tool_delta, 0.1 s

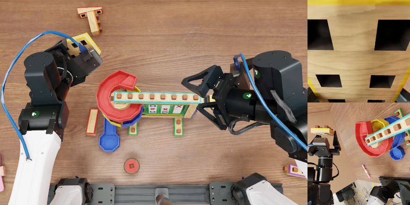R 99 533 189, -72 60 34, 48 79 -38, 85. L -214 627 348, 2 43 90, 46 80 -39, 63. Camera 910, 2 95 31, 100 -2 0

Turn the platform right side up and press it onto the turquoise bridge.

R498507507498499502501 L547511486504519499459
